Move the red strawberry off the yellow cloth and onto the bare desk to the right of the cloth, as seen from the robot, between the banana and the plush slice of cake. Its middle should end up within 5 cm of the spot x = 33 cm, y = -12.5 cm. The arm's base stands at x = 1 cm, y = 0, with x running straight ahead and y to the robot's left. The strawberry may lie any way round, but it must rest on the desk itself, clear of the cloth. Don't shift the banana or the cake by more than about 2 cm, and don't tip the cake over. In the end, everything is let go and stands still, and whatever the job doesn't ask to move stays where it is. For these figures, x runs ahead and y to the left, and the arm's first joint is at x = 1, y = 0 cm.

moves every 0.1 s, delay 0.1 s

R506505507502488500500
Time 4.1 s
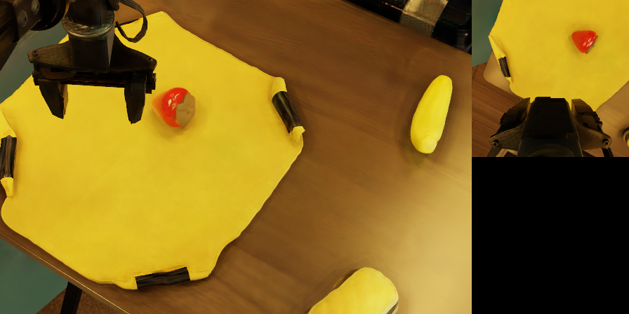C560 R469623334491599491400491502056

R510511515503475499500
R518515523503472499500
R524519528503472499500
R525523528503473498500
R524525527503473498500
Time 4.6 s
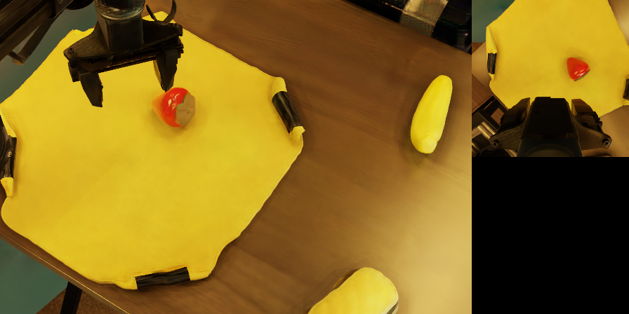C560 R477628345495600495410493457056

R516526518502472499500
R510526510502472499500
R504519505502472498500
R501515502503472498500
R499509500502483499500
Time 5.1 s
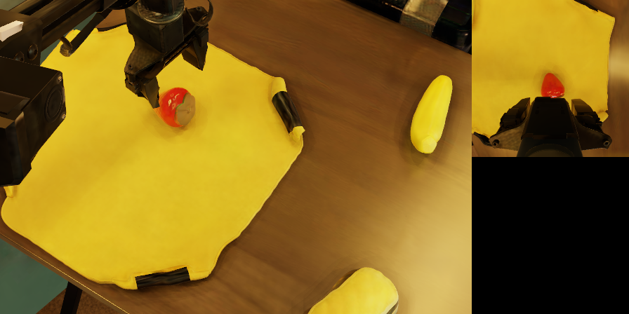C560 R483636352499600502442501418056

R497506498499495500500
R497504499499497500500
R498504499499497500500
R498503499
R498504499499497500500
R498503500
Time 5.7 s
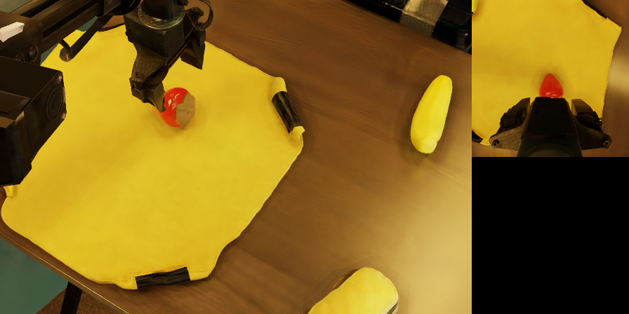C560 R483637351499600502445501416056

R499503500
hold
hold
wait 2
R501513499
R501526498
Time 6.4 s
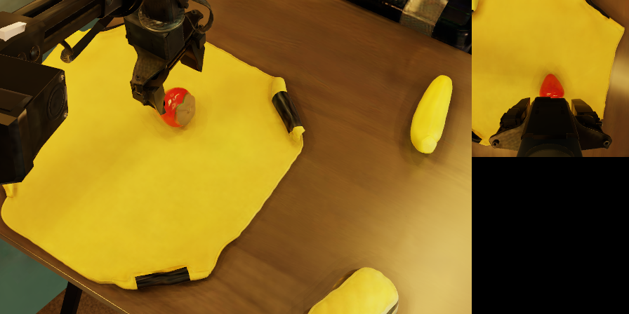C560 R483639352499600502446502416056

R499527497499500500500
R499521497
R500514499
R500511500
R500507500
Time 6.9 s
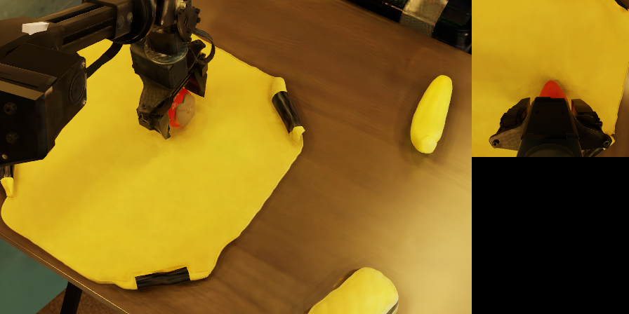C560 R483649351499600502446501416056

R499504499
R500501501500500499470
R500500500500500499470
R500500500501500500482
R500500500501501500487
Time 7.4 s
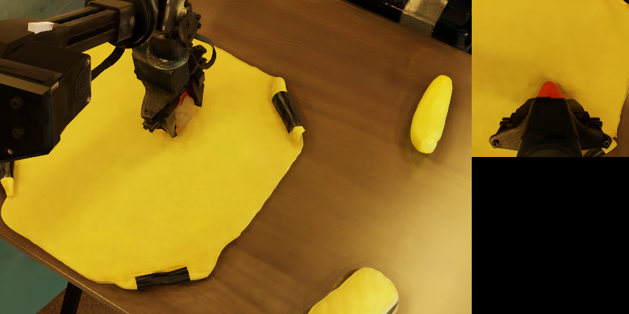C560 R484650351500600501446501416039

R500499500500501500487
R499499500500500500488
R499490501
R500481500
R505469497
R511459496
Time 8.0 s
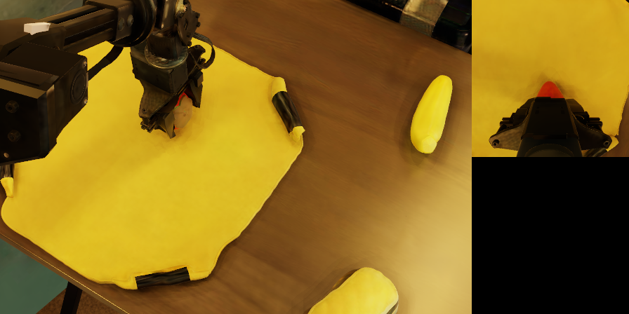C560 R483646349499600498446498416039

R508471499
R506486502503501499490
R502495502
R502496501
R502496501
R502496502
R501497501
R501497501
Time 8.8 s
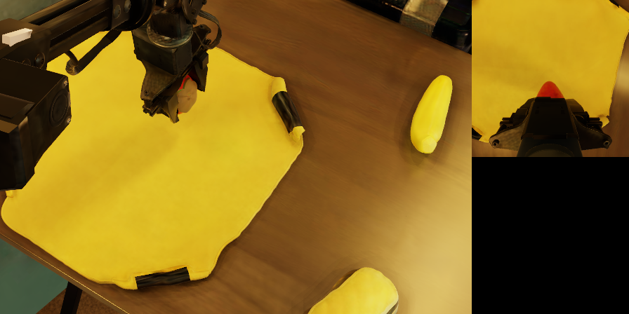C560 R485639348500600500446500416039

hold
hold
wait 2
R510498494
R521497487
R534496478
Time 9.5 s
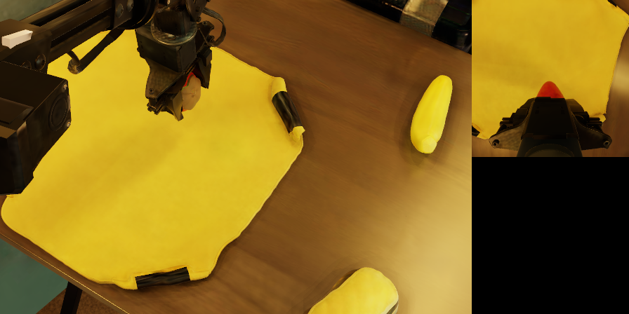C560 R489638348500600502448502415039

R542496472
R544497468499503501490
R544498468499503501490
R544501468499504501490
R544503469499504501490
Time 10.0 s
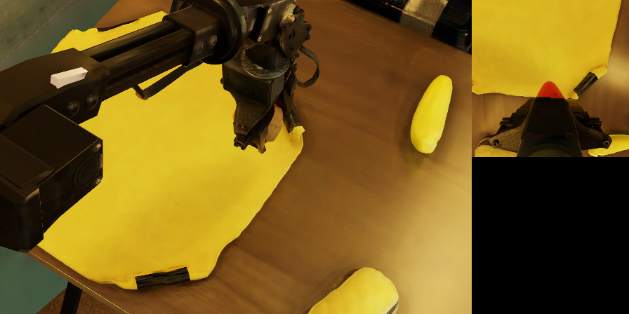C560 R510635334501600502449502414039

R542510470499504501490
R542517472500504501490
R529528478499503502490
R519533486500503501490
R508530493
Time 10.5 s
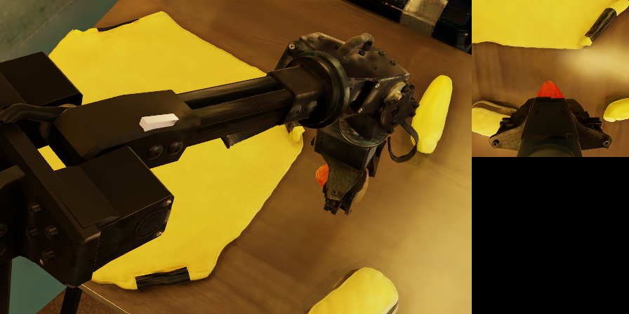C560 R527642322502600502447502415039

R501526496
R499520499
R497517498
R496513497
R496510498
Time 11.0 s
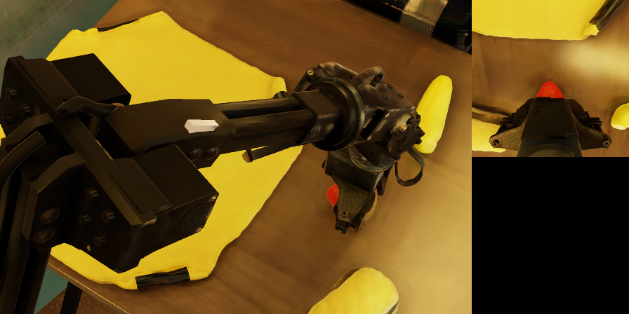C560 R528649323503600502447503415039

R497508498
R497506498
R497506498
R497506499
R497506499
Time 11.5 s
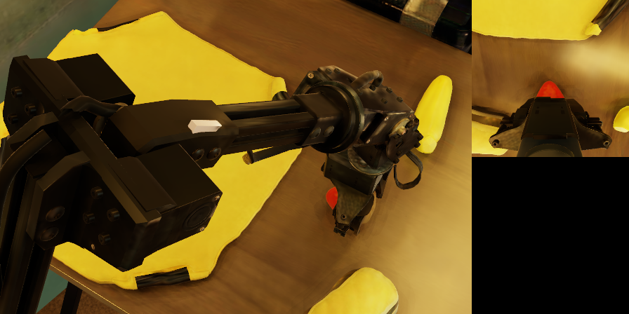C560 R528650322502600502447503415039

R497504499
R499502499
hold
hold
R500501500500500500518
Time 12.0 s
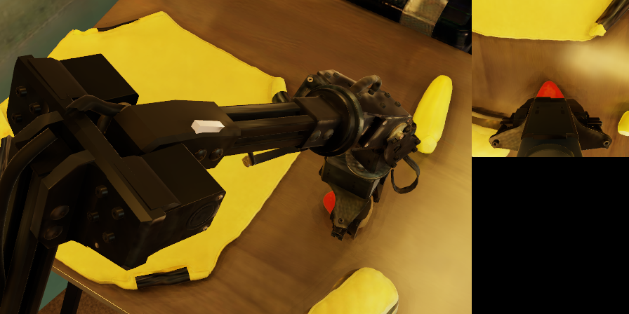C560 R527651322502600501447502415039

R500500500500500500518
R500500500500500501512
hold
hold
hold
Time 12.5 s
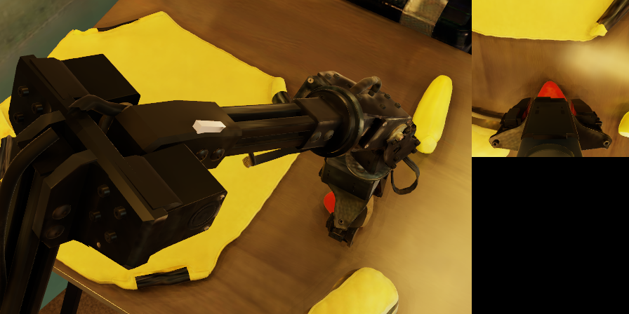C560 R527651322501600501448502415055

hold
R500486500
R500472500
R501455500
R503440503
R504458503502500497500
R503483502502500497500
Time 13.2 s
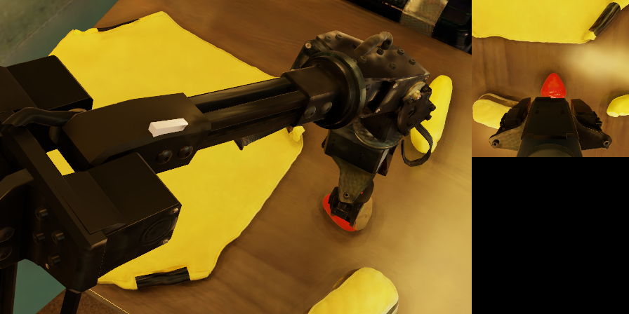C560 R527634322500600500448500415055

R501496500
R501498500
R501498500
R501497500
R501498500
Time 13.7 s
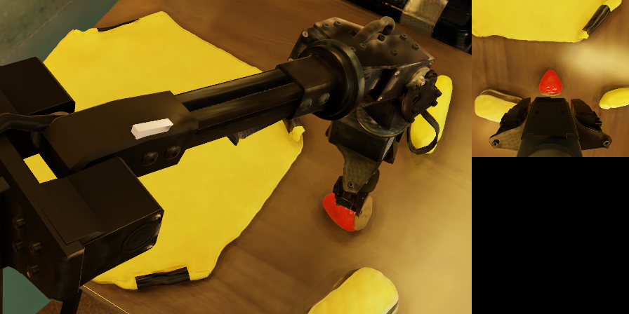C560 R527633321500600501447501415055

hold
hold
hold
hold
hold
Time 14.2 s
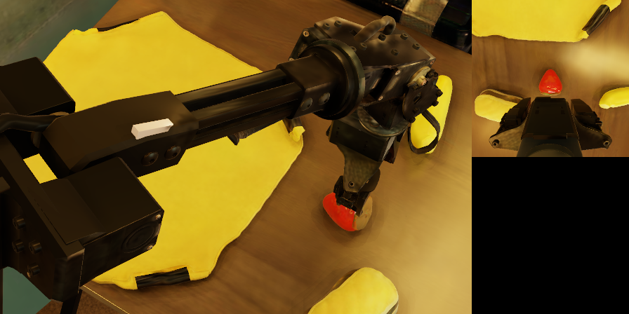C560 R527633322500600501447501415055

hold
hold
hold
hold
hold
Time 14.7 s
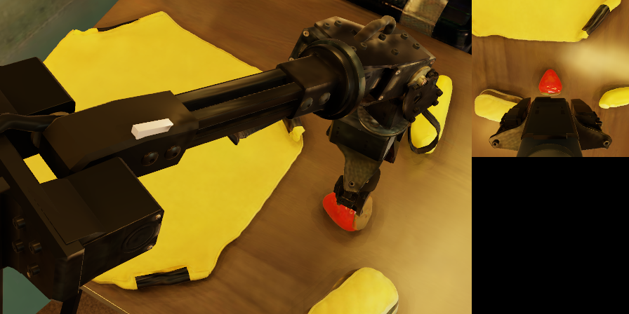C560 R527633322500600501447501415055

done
